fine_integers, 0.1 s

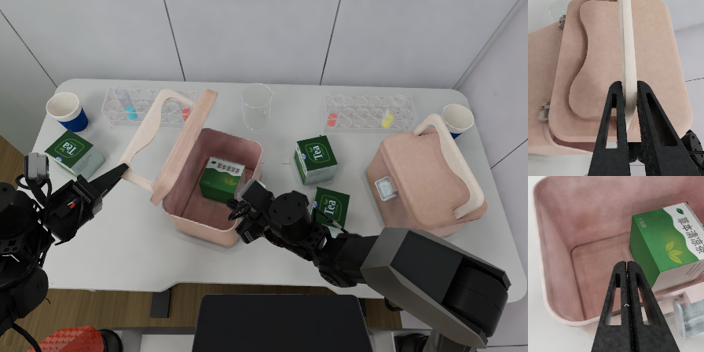R 267 62 127, 52 77 -37, 83 -56 0, 0. L 279 245 238, 81 -57 -16, -10 -39 91, 9. Camera 2 9 776, 46 -1 -89, 1 -100 2
26730,6170,12674,-19815,-10493,-13382,0,27855,24454,23785,17600,5164,9746,872

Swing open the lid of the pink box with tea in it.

26584,6015,11814,-20077,-10635,-13114,0,29101,28059,22091,16038,7003,8320,0
